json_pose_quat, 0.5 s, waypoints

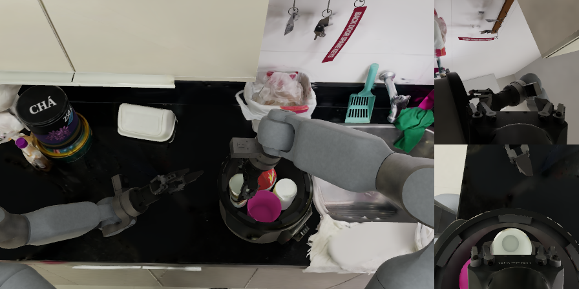R 417 -43 375, -4 24 -97, 99 13 -1, 65. L 415 76 477, 29 -82 50, -36 39 85, 80. Camera 29 10 1308, 49 1 -87, 5 -100 2
{"right": {"position": [0.417, -0.043, 0.375], "rotation": [0.097, -0.657, -0.744, -0.079], "gripper": 0.065}, "left": {"position": [0.415, 0.076, 0.477], "rotation": [0.832, 0.502, 0.030, 0.235], "gripper": 0.080}}

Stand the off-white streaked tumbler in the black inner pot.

{"right": {"position": [0.417, -0.043, 0.369], "rotation": [0.094, -0.655, -0.745, -0.078], "gripper": 0.044}}
